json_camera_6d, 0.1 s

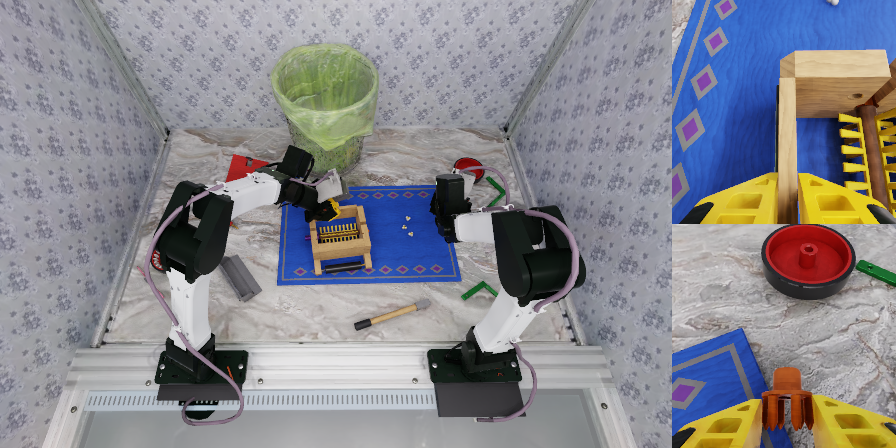R 321 -68 958, 34 -32 89, 91 34 -23, 24. L 0 -38 934, 71 27 65, 14 85 -51, 8. Camera 853, -1 -50 -87
{"right": {"position": [0.321, -0.068, 0.958], "rotation": [0.226, -0.887, -0.404, 0.914, 0.336, -0.228], "gripper": 0.024}, "left": {"position": [0.000, -0.038, 0.934], "rotation": [0.691, -0.449, -0.567, 0.139, 0.851, -0.506], "gripper": 0.008}}

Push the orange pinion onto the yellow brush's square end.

{"right": {"position": [0.294, -0.073, 0.943], "rotation": [0.058, -0.907, -0.418, 0.993, 0.094, -0.066], "gripper": 0.000}, "left": {"position": [0.000, -0.038, 0.934], "rotation": [0.689, -0.449, -0.568, 0.138, 0.852, -0.506], "gripper": 0.000}}
